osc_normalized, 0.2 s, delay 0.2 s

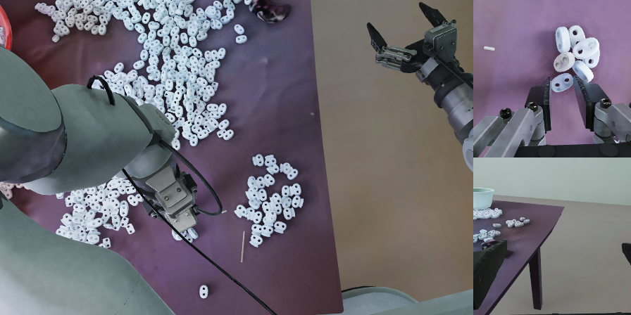R 546 -190 156, 95 18 -24, 19 -98 1, 100. L 312 246 15, -16 -6 -99, -35 94 -1, 20. Camera 135 184 965, 26 -6 -96, -22 -97 0

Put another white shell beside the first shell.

[0.000, 0.000, 0.000, 0.000, 0.000, 0.000, -1.00, -0.160, 0.010, 0.078, -0.007, 0.011, 0.188, 0.86]
